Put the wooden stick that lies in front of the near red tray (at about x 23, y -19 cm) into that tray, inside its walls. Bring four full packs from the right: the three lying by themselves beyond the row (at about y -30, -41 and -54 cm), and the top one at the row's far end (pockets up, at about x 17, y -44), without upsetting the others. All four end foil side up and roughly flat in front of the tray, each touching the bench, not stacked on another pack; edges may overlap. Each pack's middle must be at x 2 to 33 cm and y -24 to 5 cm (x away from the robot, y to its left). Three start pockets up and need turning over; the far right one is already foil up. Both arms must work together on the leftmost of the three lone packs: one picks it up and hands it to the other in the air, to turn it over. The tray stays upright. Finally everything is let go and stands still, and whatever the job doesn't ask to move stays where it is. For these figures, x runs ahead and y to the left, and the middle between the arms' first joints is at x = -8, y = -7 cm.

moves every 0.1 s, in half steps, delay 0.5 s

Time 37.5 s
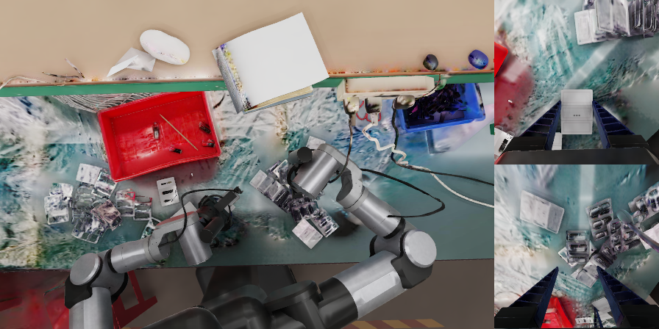C586 R533748260498600502506502400077e585675215 L479762235525594524570500429061e405697194

L493502501
L495502502
L495502502
L496502500
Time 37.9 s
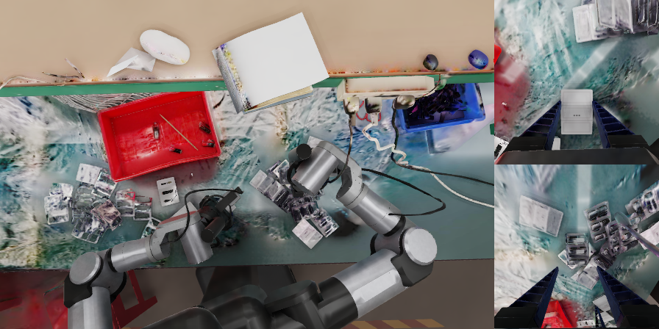C586 R534748261500600500504500400077e585674216 L480764235525594524570500428061e404697195

hold
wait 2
R503524499 L499500502500500500514
R505548498500496500500 L500500500500500500514
R505558493 L500500500500500500512
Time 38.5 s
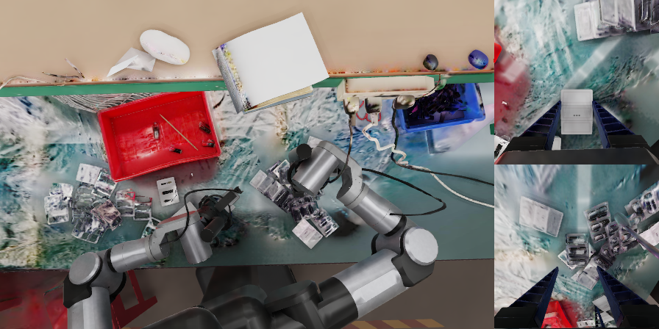C586 R534748261500600500504500400077e585674216 L479765235525594524570500429061e404697195

R506552496500496500500
R502538496
R499526497
R498512499500500500460 Le499488508
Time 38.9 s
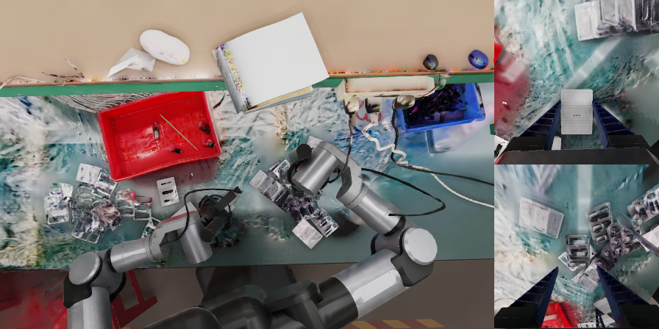C586 R535751261500600500505500400077e585675216 L479765235524594524570500429066e404697195

R497504501500500500460 Le499488508
R497500503500500500460
R497500501500500500460
R498500499499500502460
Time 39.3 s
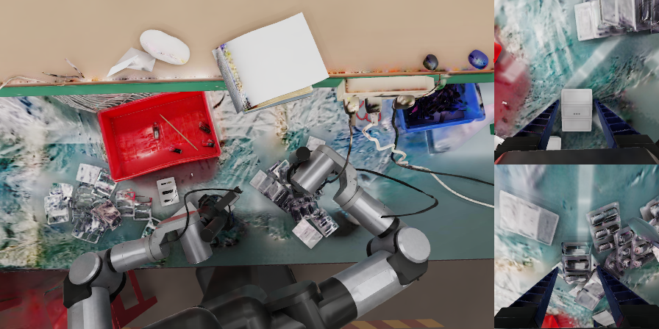C586 R536760260500600500507500400077e584679214 L479765235524594524570500429073e404697195

R498500499499500502460
R499474502 L502472501
R499446502 L500444500
R500436504 L502434505
